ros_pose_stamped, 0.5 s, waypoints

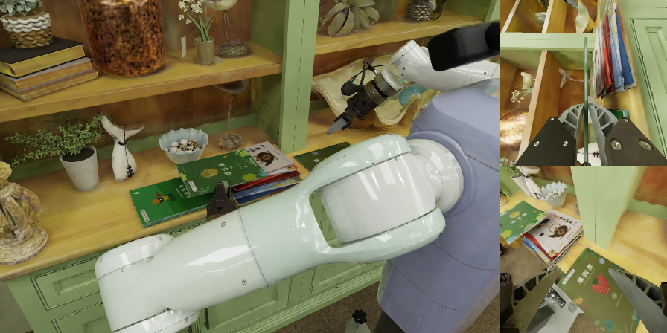R 550 -245 140, 46 45 -76, 56 -81 -15, 78. L 506 153 85, 86 -51 1, 0 -2 -100, 5. Camera -216 481 677, 72 -41 -56, -49 -87 0
right_pose: {position: {x: 0.5496, y: -0.2448, z: 0.1401}, orientation: {x: -0.904, y: -0.255, z: -0.300, w: 0.166}}
right_gripper: {position: 0.0780}
left_pose: {position: {x: 0.5062, y: 0.1528, z: 0.0848}, orientation: {x: -0.354, y: 0.609, z: -0.618, w: 0.348}}
left_gripper: {position: 0.0049}

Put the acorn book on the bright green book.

right_pose: {position: {x: 0.5494, y: -0.2451, z: 0.1399}, orientation: {x: -0.904, y: -0.255, z: -0.300, w: 0.166}}
left_pose: {position: {x: 0.5167, y: 0.2818, z: 0.0360}, orientation: {x: -0.368, y: 0.604, z: -0.602, w: 0.369}}
left_gripper: {position: 0.0000}
